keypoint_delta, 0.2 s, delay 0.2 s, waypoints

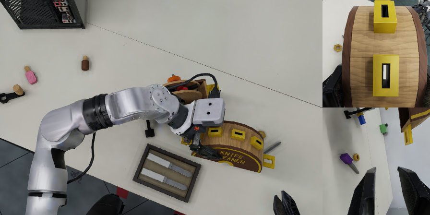R 259 805 51, -23 19 95, 25 -93 25, 23. L 121 738 161, 78 54 -32, -22 -25 -94, 62. Camera 942, 0 95 30, 100 0 0

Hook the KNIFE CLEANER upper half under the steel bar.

R501499500498505500500497502 L469491509533482555513457481
